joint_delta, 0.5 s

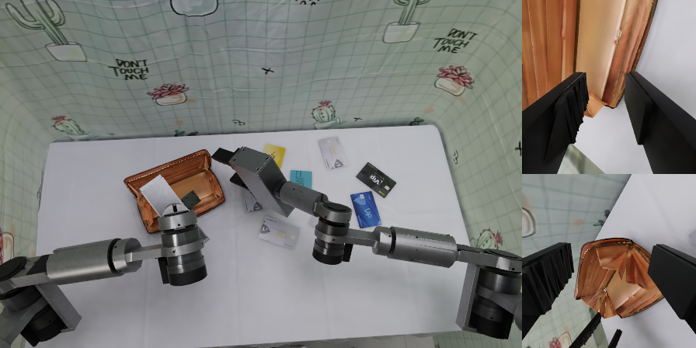R joints -47 90 -143 85 -9 -44 -45, 520 68 99, 55 63 -54, -35 -41 -84, 69. L joints 21 87 -36 -88 -29 116 -25, 429 191 86, 34 24 -91, -73 -54 -41, 34. Camera 190 14 832, 39 -2 -92, -5 -100 0

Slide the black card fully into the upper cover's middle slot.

R438561656587568395495501 L500500500500500500500499
